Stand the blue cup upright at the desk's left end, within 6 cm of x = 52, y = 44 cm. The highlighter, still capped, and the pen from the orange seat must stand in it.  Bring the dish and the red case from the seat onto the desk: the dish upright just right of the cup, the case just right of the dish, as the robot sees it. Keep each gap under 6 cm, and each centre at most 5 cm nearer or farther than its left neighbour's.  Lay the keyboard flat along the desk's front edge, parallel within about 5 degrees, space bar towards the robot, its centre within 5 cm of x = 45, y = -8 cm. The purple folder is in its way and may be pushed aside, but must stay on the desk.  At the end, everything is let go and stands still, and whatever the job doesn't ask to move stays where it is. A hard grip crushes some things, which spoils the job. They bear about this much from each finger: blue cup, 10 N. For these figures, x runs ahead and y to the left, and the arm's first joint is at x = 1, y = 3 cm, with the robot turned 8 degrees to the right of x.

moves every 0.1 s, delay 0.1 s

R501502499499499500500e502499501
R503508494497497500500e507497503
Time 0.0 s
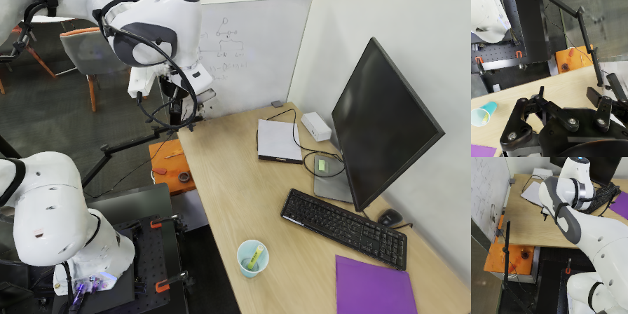C548 R458613386479597515488482598088e381531301

R506517488492494501500e515494507
R510527479487490501500e525490511
R514537471483486502500e535487516
R517545464479481504500e545485522
R520550457475477506500e555485527
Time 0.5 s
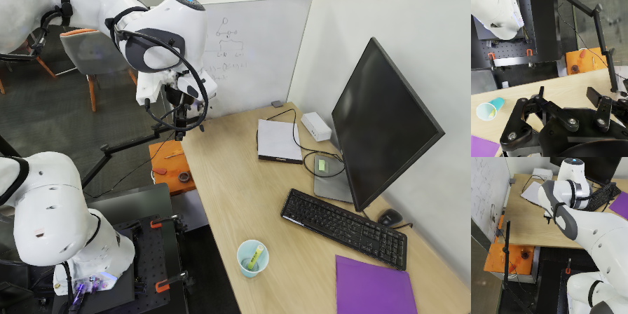C548 R462624376478597494475500597088e389529305

R524553452472474507500e563486533
R528554448470471509500e570490538
R532553446468468511500e575495544
R536552445467465513500e579501549
R540551447466463514500e580508553
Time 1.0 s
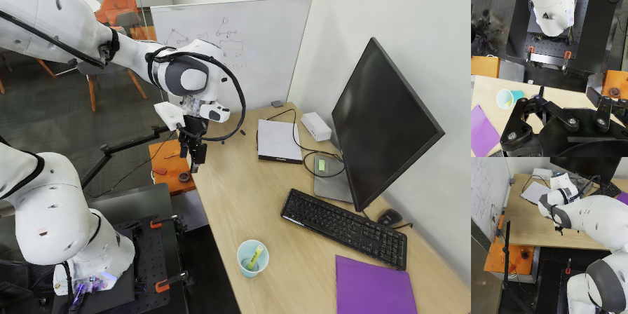C548 R471645355481584449440531573088e410527317

R544549449465462515500e580516557
R547547453465461516500e577524559
R549545458465461517500e573531560
R550544465466461518500e568538559
R549544472467462518500e562543557
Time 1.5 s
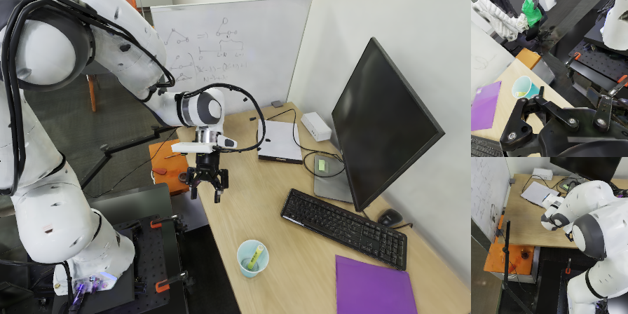C548 R487663336504553415409537518088e434534335

R548543478468463518500e555547554
R545541484470465517500e548549550
R542539490473467516500e540549545
R537537495475470515500e532547539
R532532498478474513500e525543534
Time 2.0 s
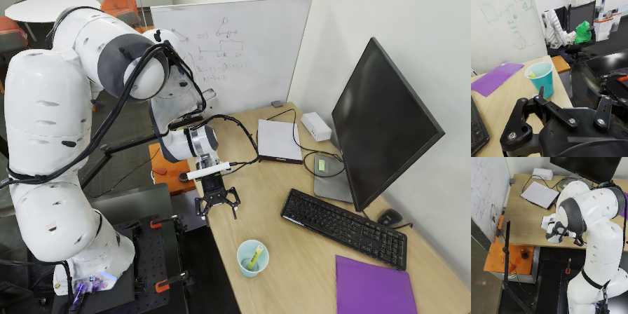C548 R499678330533529410406517471088e450548350

R527527501482478511500e519537528
R522520502486483508500e513530521
R517512503490488505500e508520514
R513503503493493503500e504511508
R511498503495496501500
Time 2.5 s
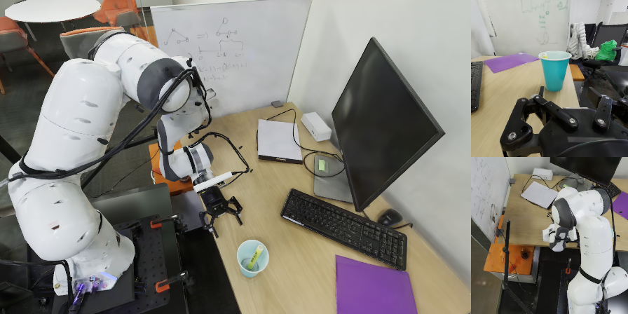C548 R504688330549519415413501450088e456558357

R509495503497498500500
R508494502
R508494501
R507494501
R506495501
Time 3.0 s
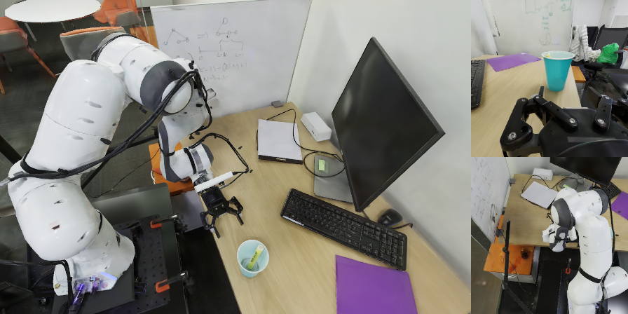C548 R506687330550518415414500450088e456559358

R503497501
R502498500
hold
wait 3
R507501488
R514502477
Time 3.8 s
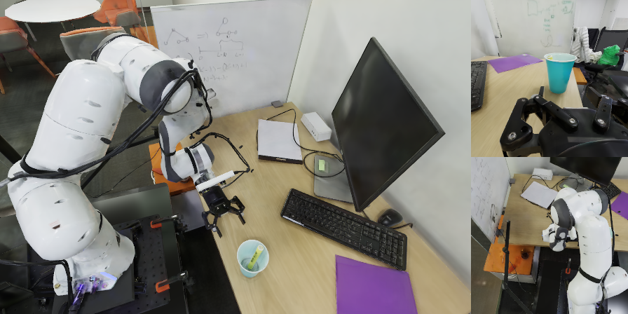C548 R508686329551516415414500449088e457559358

R519504466
R520507459
R519511457503501502500
R518513457503501502500
R515513462504501502500
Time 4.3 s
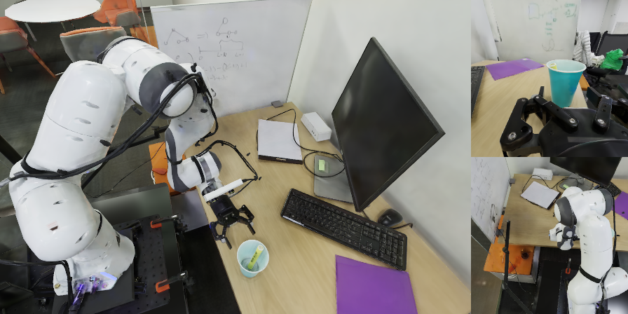C548 R517685317551514415415500448088e460560355

R512513467504501502500
R508513473504501502500
R506513478504501501500
R504512482505501501500
R502512484505501501500
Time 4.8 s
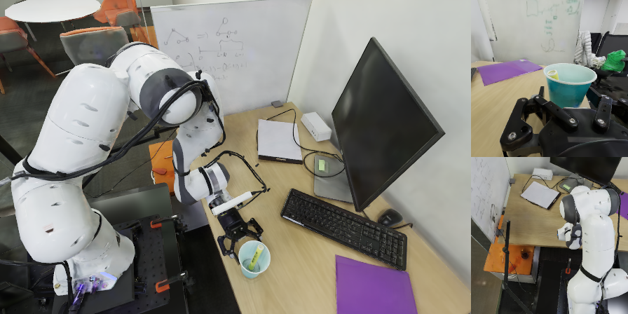C548 R522686307551514415414499448088e463560351

R500511489505501501500
R497511492505501501500
R496506495505501501500
R495500496504501501500
R495493496504501501500
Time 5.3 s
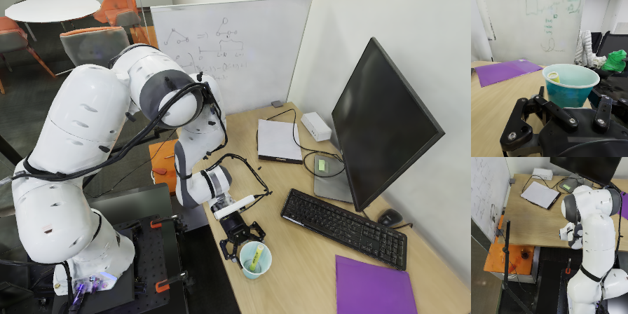C548 R523686305551514415414499448088e463559350

R495486497504501501500
R495478497504501501500
R494472497504501501500
R493467496504501501500
R493464496504501501500
R492473496503501501500
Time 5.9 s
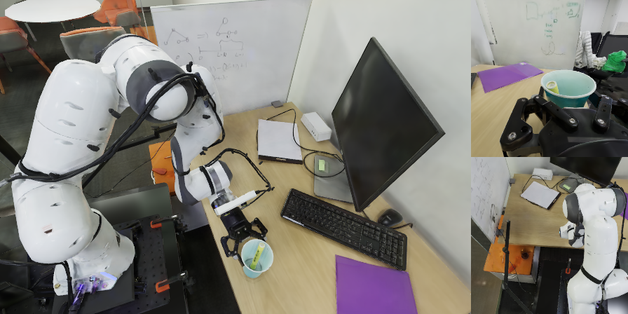C548 R524677306551515415414500448088e460553347

R492482495503501502500
R491491495503501502500
R491497495503501502500
R492499495503501501500
R493500496503501501500
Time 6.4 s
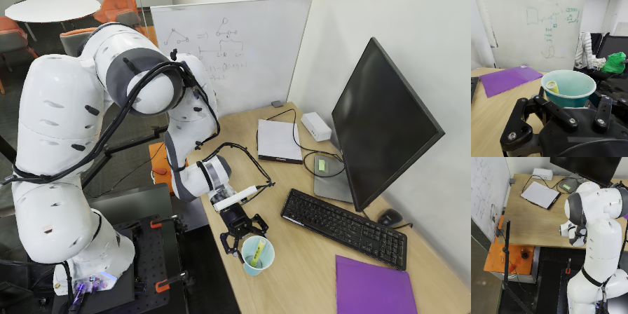C548 R523673305551515415414499448088e456549344

R495500497503501501500
R497501498503501501500
R498501499
hold
hold
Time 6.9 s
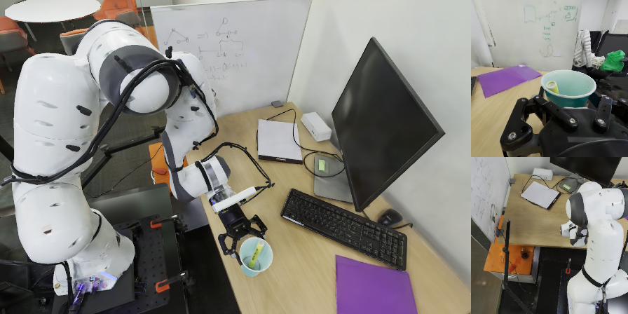C548 R522673304550518415414500449088e456547343

R500501502
R500501502
hold
hold
hold
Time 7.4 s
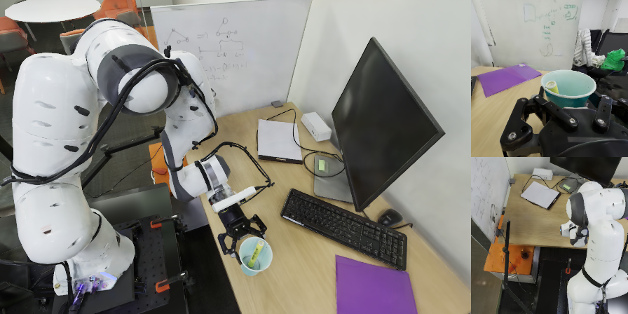C548 R522673305550518416414500449088e455547343

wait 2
R498500510499497500500
R496499521499494500500
R494498530499491499500
R493496535499488499500
R491493540498486498500
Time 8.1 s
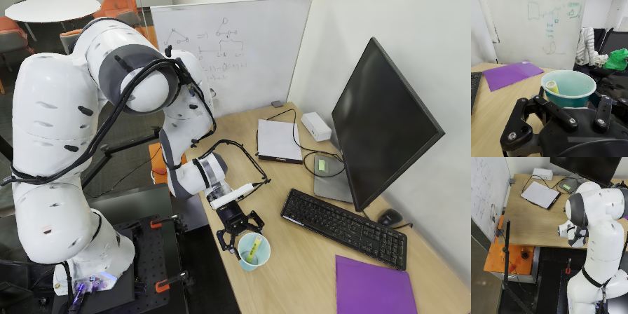C548 R521675311554520419417499444088e454547344

R491491543498485497500
R490489546498484496500
R490488548499483496500
R492489536499487496500
R492489536500487496500
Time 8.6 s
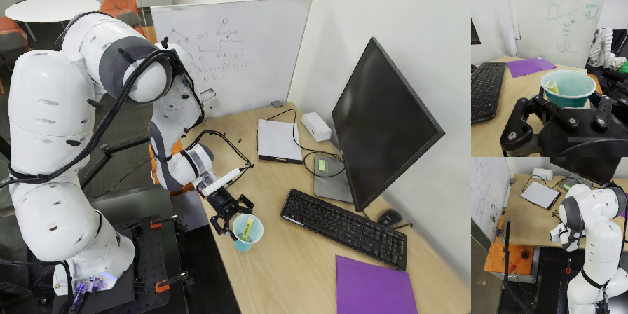C548 R517675328568520429428497430088e450546348

R492489538500486495500
R493490534500487495500
R491490538500486495500
R490491541500485495500
R492491536500487495500
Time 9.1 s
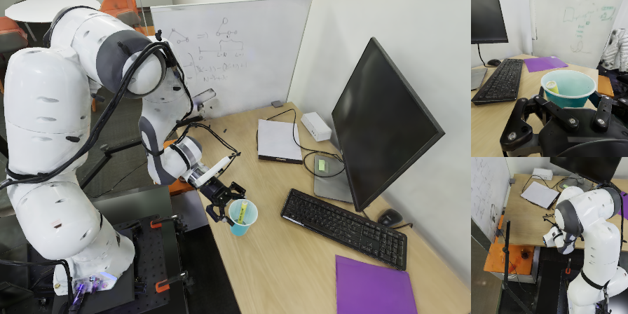C548 R514674343578520441441497420088e445545351

R491491539501486495500
R491491542501485496500
R492491537501487496500
R491491540501486496500
R490491543501485496500
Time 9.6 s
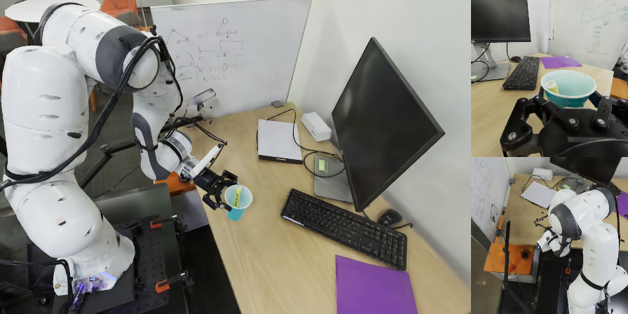C548 R511673356586521453452498412088e442545353

R491492537500487496500
R490492540500486496500
R490493543500485496500
R492494539500487496500
R491494541500486497500
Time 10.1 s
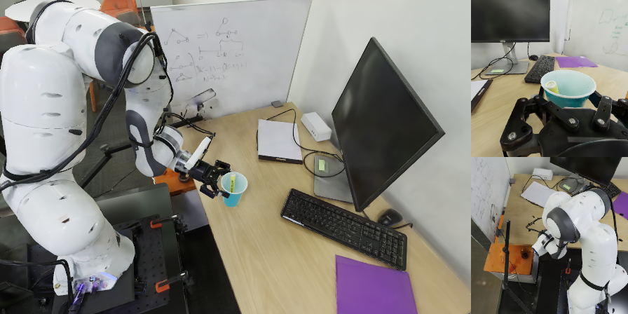C548 R507673370592520468467499406088e438545355

R491495545500485497500
R493495541500487497500
R492496544500487497500
R491496547500486497500
R492497543500487497500
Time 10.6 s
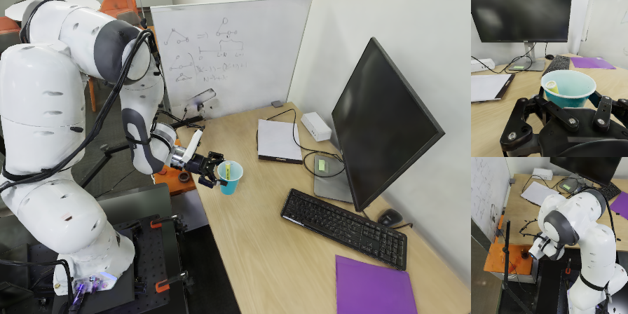C548 R504672386597520485484500401088e435545357

R491499545499486497500
R490500548499486498500
R491502543499488498500
R490504546500487498500
R489506548500486499500
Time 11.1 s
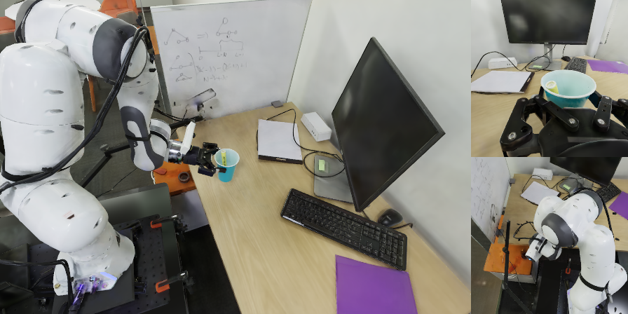C548 R501670400598518500500500400088e433545358

R491508543500487499500
R490509546500487500500
R489510549500486500500
R489511544500488500500
R488512547500487501500
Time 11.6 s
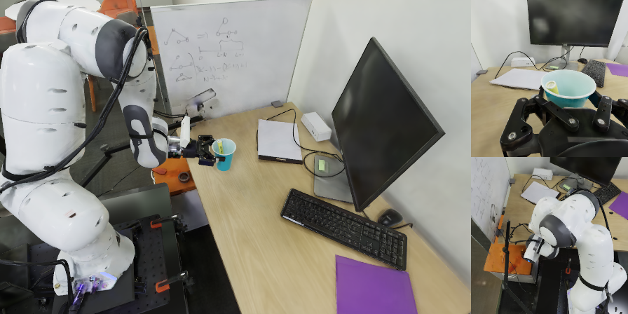C548 R498669414597517516516500401088e433546360

R487513549499486501500
R489513545499487501500
R488513547500487501500
R487514549500486501500
R488514544500488501500
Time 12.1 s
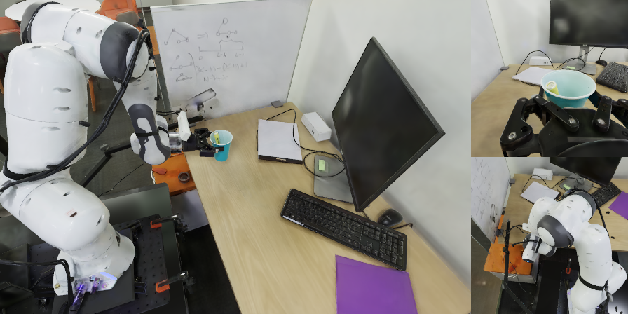C548 R495670428594517530530500405088e433548362

R488515546499487501500
R487516549499486501500
R489515544499488501500
R489517546500487501500
R488519549500486501500
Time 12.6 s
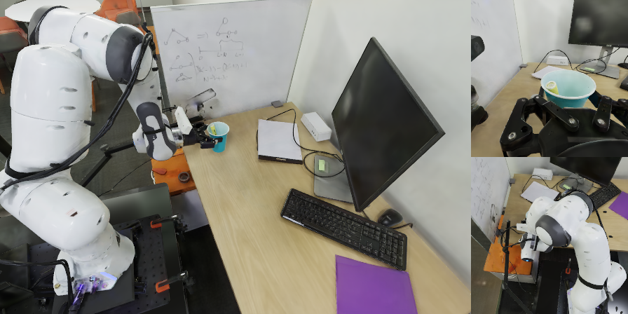C548 R491671442588517544544500410088e434550365

R489520544500488501500
R491528540499489500500
R492534535499491500500
R492537530499491500500
R491538520499494501500
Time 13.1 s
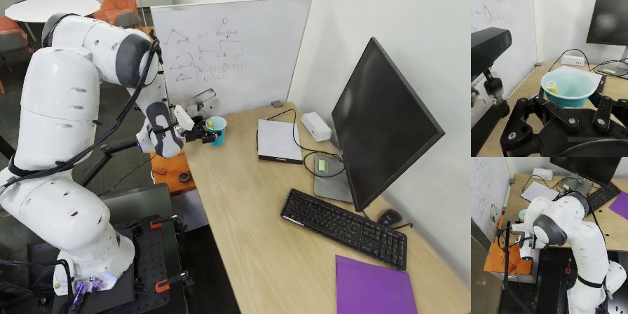C548 R488676455582517555556500417088e436555369

R491536512499496501500
R491531507
R491526505
R492522504
R493520503
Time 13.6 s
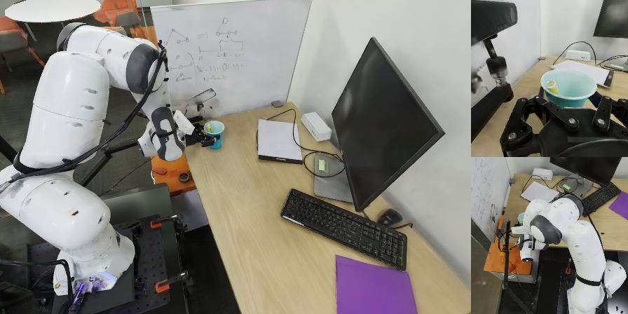C548 R486683455581519556557498418088e437560372

R494519503503499499500
R494518502503499499500
R494518502503499499500
R494515503503499500500
R496513504503499500500
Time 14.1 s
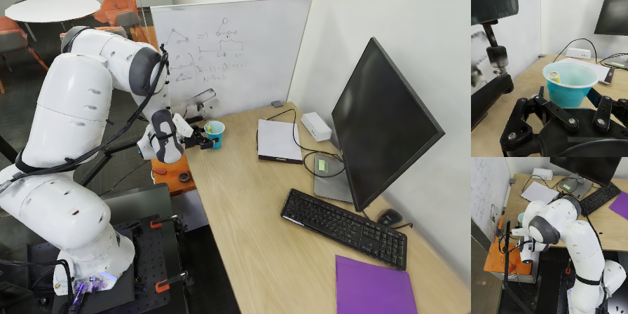C548 R484687455581520556557498418088e437562374

R497510504504499500500
R497509504504499500500
R497509504503499500500
R497509504503499499500
R497509504503499499500
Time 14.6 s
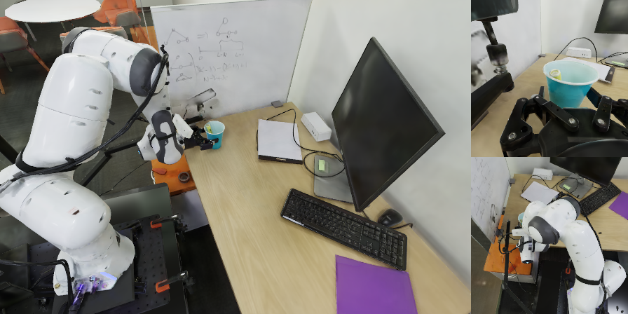C548 R484687455580519556558499418088e436563375

R498507503
R499505502
hold
R502498500
R501497499
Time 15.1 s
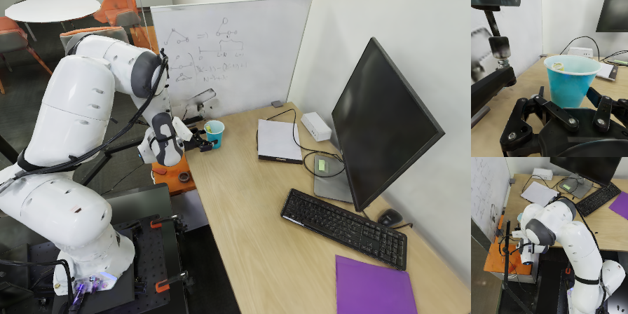C548 R483690456580517557558500419088e435566377

R500497499
R500498499
R500498499
R500498499
R500498499
R500498499
R500498499
R500498498
R500498498
R499499498
R499499498
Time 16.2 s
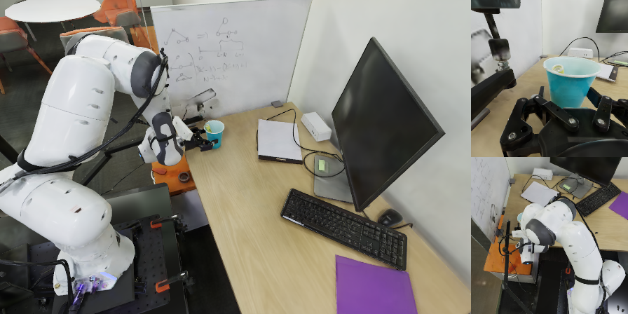C548 R484689456580517557558500419088e435565377

R499500497
R499500498
hold
hold
hold
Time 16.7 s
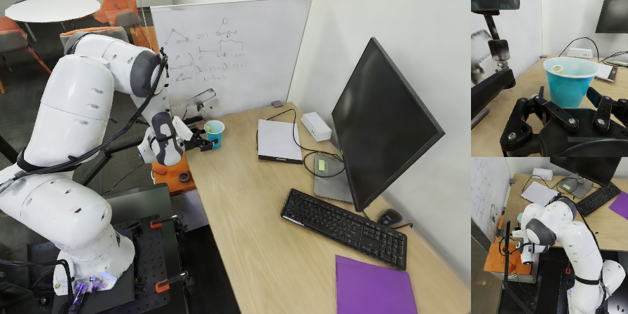C548 R484689456580517557558500419088e435565376

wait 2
R494501496
R488501491
R481501486
R477499481
R473496477
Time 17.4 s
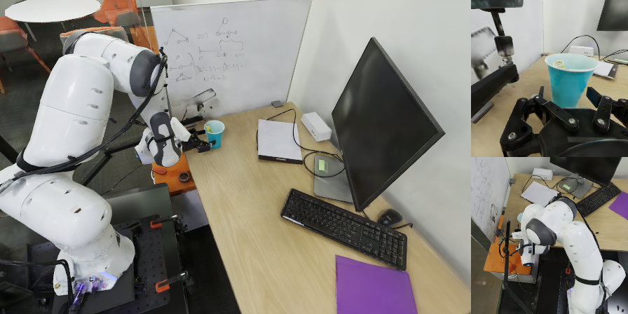C548 R479691453579519558559500420088e435564376

R470495474
R473491469501497504500
R477488466501491509500
R481480461501490515500
R482476458500490520500
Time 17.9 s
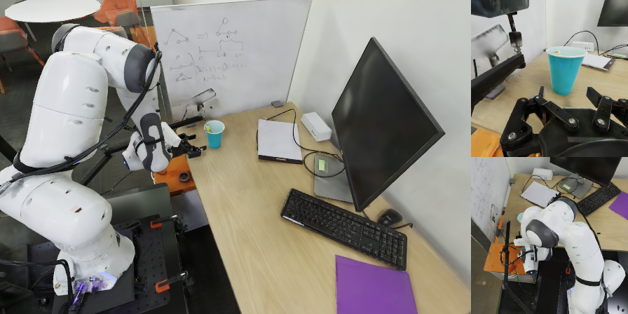C548 R467690442572528564565505424088e432556370

R489476467500494517500
R486474469500497518500
R480474472500499521500
R473478476500500524500
R472479479499502525500
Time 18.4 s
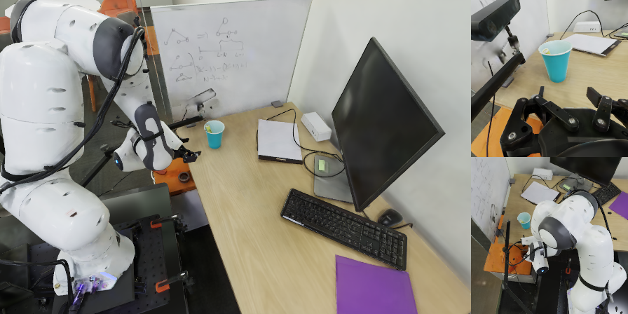C548 R462686432561546565565518426088e430543357

R474483485498503525500
R475488491498504525500
R476495498497505525500
R476501503496505525500
R476507510495505525500
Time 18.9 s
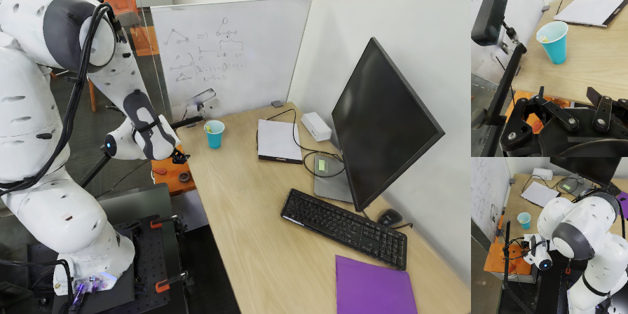C548 R450684424544569558554532422088e426535346

R477512516494504526500
R478519520494504526500
R478526523493504526500
R477538524491502526500
R476547525490501527500
